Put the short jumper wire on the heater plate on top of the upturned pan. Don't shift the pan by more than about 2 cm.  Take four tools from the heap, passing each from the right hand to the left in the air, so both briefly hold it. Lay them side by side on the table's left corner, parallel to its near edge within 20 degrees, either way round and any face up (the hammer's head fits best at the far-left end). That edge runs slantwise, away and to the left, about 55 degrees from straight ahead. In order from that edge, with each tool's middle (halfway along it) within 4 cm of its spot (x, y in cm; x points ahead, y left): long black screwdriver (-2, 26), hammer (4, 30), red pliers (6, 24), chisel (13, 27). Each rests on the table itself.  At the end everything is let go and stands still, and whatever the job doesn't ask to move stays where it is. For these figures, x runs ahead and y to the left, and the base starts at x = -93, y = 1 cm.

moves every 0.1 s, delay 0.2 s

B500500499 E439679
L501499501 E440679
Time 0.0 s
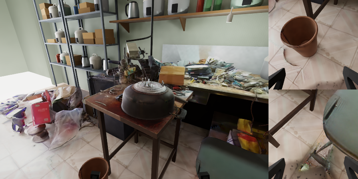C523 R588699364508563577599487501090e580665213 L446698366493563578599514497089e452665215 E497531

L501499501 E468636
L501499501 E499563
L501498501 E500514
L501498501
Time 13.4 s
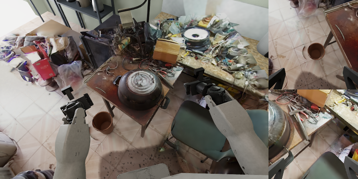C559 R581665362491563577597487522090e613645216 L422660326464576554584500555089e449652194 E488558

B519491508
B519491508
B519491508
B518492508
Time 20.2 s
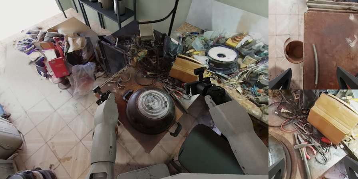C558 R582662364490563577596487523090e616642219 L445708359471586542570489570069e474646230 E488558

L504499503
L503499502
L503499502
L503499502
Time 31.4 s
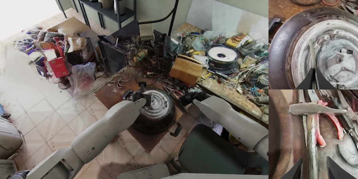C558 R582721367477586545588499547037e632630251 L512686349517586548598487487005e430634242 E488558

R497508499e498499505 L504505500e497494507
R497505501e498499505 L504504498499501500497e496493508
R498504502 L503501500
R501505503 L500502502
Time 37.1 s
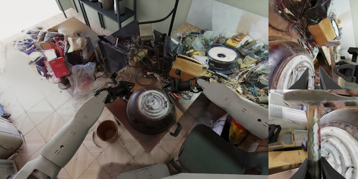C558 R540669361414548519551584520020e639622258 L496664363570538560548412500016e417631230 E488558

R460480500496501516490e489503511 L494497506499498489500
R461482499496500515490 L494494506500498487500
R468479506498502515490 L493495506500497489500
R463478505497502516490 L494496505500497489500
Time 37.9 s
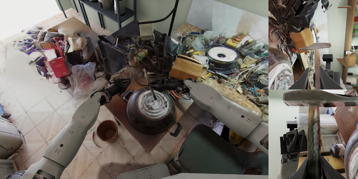C558 R514663359403518519520598505020e627628262 L490659368574514566517401501016e421634229 E488558

R483482505499502509490 L501499500500500494500
R483484504499502509490e493500508 L498499502500499494500
R482485501499500508490e495498510 L499499502499499495500
R487485504501500507490 L499499501499499496500
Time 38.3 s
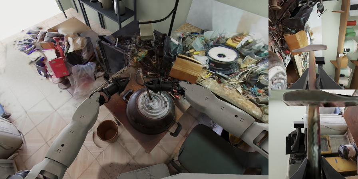C558 R509661361403511521511599501020e624630263 L490658369574507567509400500016e423635229 E488558

R492483507501501506490 L499498502500499497500
R492484506500502506490 L499499502500499497500
R489485503500501506490 L499499501
R489486503500501506490e497497507 L499499501500500497500
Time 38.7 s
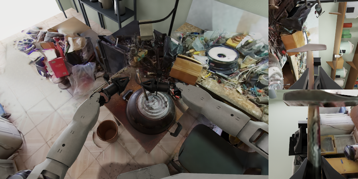C558 R506660360402507520507600500020e622630265 L489657370573504568505400501016e424636229 E488558

R492487503501501505490e500495508
R496486504502500504490
R500485506502501503490
R500486505501501503490
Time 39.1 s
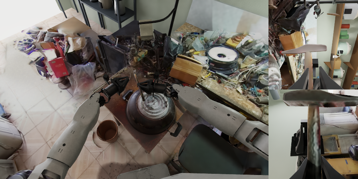C558 R502660359402503520503600498020e621631266 L489658370573502568503400501016e425636229 E488558

R500487504
R500487504502500503490
R500489503
R500493502
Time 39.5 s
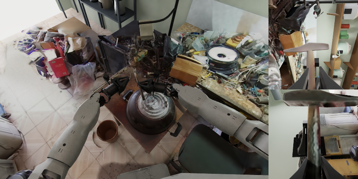C558 R502658360402502521501600499020e621630266 L489657370573502568502400501016e425636229 E488558

R500496501
hold
hold
hold
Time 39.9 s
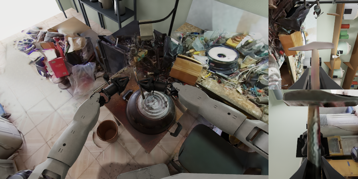C558 R502657361402501521501600500020e621630267 L489657370573502568502400501016e425636229 E488558

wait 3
L503498502500499500534
L506498503500499500534
L513498506500500500521
L519497508
L521496510
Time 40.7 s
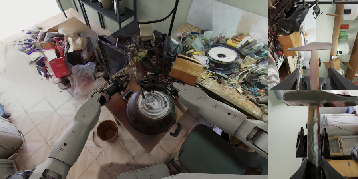C558 R502657361402501521501600500020e621630267 L491657371573501568501400501049e426636230 E488558

L521496509
L519499507
L512501504
L509501503
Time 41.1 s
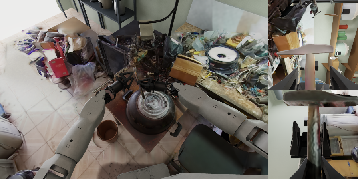C558 R502657361402501521501600500020e621630267 L498655374573500569500400500049e430637233 E488558

L508501503
L508502503e509502502
L509501502e510502501
L511501501
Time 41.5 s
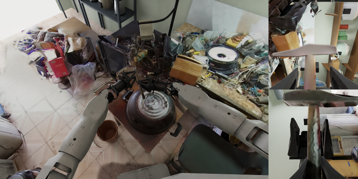C558 R502657361402501521501600500020e621630267 L501656375573500569501400500049e433638234 E488558

L509502501
L506503501
L503503500
L501502500
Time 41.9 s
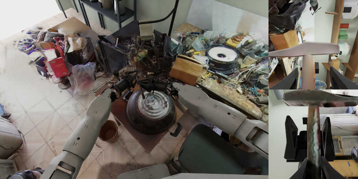C558 R502657361402501521501600500020e621630267 L504655376573500568500400500049e435638235 E488558

hold
hold
L500504500
L498506500
L498508499
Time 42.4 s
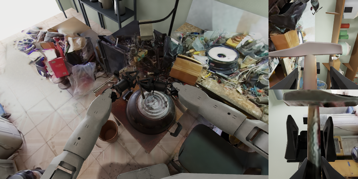C558 R502657361402501521501600500020e621630267 L504656376573501568501400500049e436638235 E488558

L498505499
hold
hold
hold
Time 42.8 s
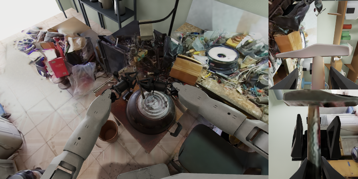C558 R502657361402501521501600500020e621630267 L503658376572502569502400501049e436638235 E488558

hold
hold
hold
L500499500501500501460
L500499500501500501460
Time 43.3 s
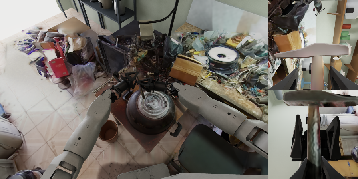C558 R502657361402501521501600500020e621630267 L503658376573502569502400501049e436638235 E488558

L500499500500500500466
R500497500 L500501500499500500483
R500497500 L499501500500500501483
R499497500 L499501501500499501483
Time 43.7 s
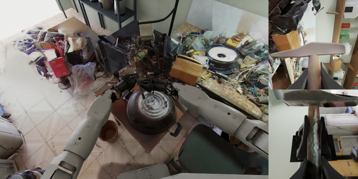C558 R502657361402501521501600500020e621630267 L503658376573501569501400499018e436638235 E488558

R499497500
R500498500
R500498500
R500498500
R500498500
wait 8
R500499500500500500540
R500499500500500500540 L499499499
R507500501500500499535 L494499498
R514505502499500497514 L491495496
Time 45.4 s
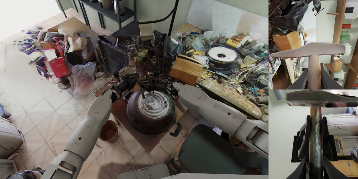C558 R502655361402499521499600500046e621630267 L503659376572503569503400500018e436638235 E488558

R525508505501499495500 L482497497499500501490
R535510509503499493500 L472499498498499504490
R542511511505498490500 L465503500496498508490
R544516511506497486500 L466500501496497508490
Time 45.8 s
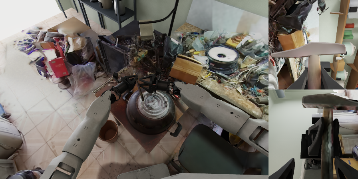C558 R508654361402499518499600502060e625627268 L499663374572509569509400505018e433638233 E488558

R531516507504498489500e522478510 L480491502499498504490
R531516506505497487500e522475512 L482492503498498506490
R536519506508495483500 L482499502496498510490
R530513508507497487500 L486495503498499506490e496497499
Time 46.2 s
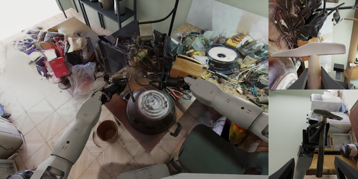C558 R520658363401511513512599510060e633620271 L486668374566524571522403513018e427636231 E488558

R533513510506498487500 L481494505498498507490e496497500
R536518506508495484500e518475510 L477499506496497510490
R528518503505496487500e515478510 L488497503497499507490
R534513510507497487500 L486495505498499507490
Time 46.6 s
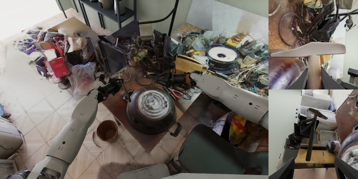C558 R530660365403524507525594522060e639613274 L477674375557541571536410523018e425635231 E488558

R539512513510497485500 L479497506496497510490
R531514508507498486500 L484494506498498507490
R533515507506497487500 L484494507498498508490
R537518505508495484500e513478507 L481499507496498511490
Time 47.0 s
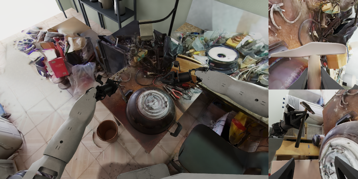C558 R541662368408538505537586534060e643606277 L469678375548554570547417531018e422634232 E488558

R530516505506497487500e511480507 L486496506498499508490
R533511511508498487500 L485496508498499507490
R537514513511496484500 L479503507496497511490
R529515507507497487500 L485500506497498508490e502498506
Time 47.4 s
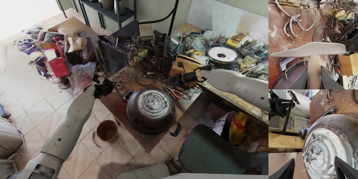C558 R550666369413550503546578543060e647600279 L463681375538564567556426538018e421632234 E488558

R528519506506497488500 L486501507498498507490e504498507
R531527505508495485500 L484508506495497511490
R534535507511494482500 L484515505493497514490
R532533509511494483500 L486515507494497513490
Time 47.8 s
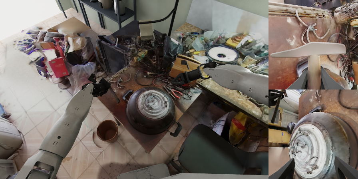C558 R559673370423564502554563555060e649596280 L451688376521575562565441549018e421631236 E488558

R523523507507497488500 L495504508498499507490
R521524506507497488500 L493504508497498507490
R526530506509496485500 L488509508496498510490
R522525505507497488500 L491506508497498509490
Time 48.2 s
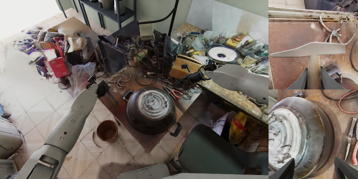C558 R567681372434575505558547566060e648596282 L446696375507583556571457556018e423630240 E488558

R522525505507497488500 L494507508497498508490
R525530506510495485500 L491511507495498511490
R520524505508496488500 L493506508497499508490
R516524503506497490500 L497506508497498507490
